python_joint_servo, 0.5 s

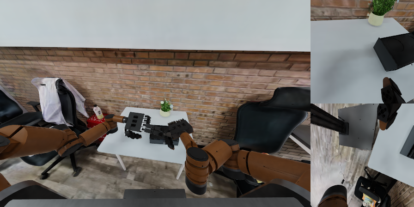R joints 143 -102 10 93 -18 -120 -109, 456 -148 142, -28 -11 -95, -81 55 18, 150, tips -93 -45 167, -184 -207 116, -160 -231 112, -37 -90 43, -19 -109 34. L joints -121 -74 -73 55 -125 -80 -47, 526 67 140, 23 -28 -93, 27 -90 33, 151, tips -96 46 167, -184 208 115, -160 232 111, -37 90 43, -18 109 36. Torso joints 500. Base. Camera 91 0 717, 82 -1 -57, -1 -100 0
right.servo_j([2.504, -1.772, 0.176, 1.622, -0.310, -2.091, -1.895])
right.gripper.move(0.150)
right.move_thumb(-0.093, -0.045, 0.167)
right.move_index(-0.184, -0.207, 0.116)
right.move_middle(-0.160, -0.231, 0.112)
right.move_ring(-0.037, -0.090, 0.043)
right.move_little(-0.019, -0.109, 0.034)
left.servo_j([-2.105, -1.297, -1.275, 0.964, -2.176, -1.393, -0.820])
left.gripper.move(0.151)
left.move_thumb(-0.096, 0.046, 0.167)
left.move_index(-0.184, 0.208, 0.115)
left.move_middle(-0.160, 0.232, 0.111)
left.move_ring(-0.037, 0.090, 0.043)
left.move_little(-0.018, 0.109, 0.036)
torso.move(0.500)
base.move(0.000, 0.000, 0.000)

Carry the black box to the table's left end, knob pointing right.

right.move_thumb(-0.094, -0.046, 0.167)
left.move_thumb(-0.095, 0.046, 0.167)
left.move_middle(-0.159, 0.231, 0.111)
left.move_ring(-0.037, 0.091, 0.042)
base.move(0.021, -0.013, 0.007)
